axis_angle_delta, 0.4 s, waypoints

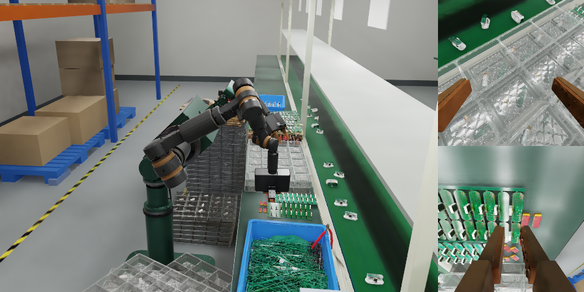R 535 -117 83, 2 24 -97, -100 -3 -3, 13. L 596 424 172, 58 -39 -72, -56 -83 0, 72. Base. Camera 505 -1617 865, -12 93 -34, 99 13 0

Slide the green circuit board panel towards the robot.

right position: 0.1 1.3 -3.3; rotation: -0.71 0.70 -0.11 2.3; gripper: 1.1
left position: 0.0 0.1 0.0; rotation: -0.77 -0.53 0.35 0.1
base: 0.0 0.0 0.0
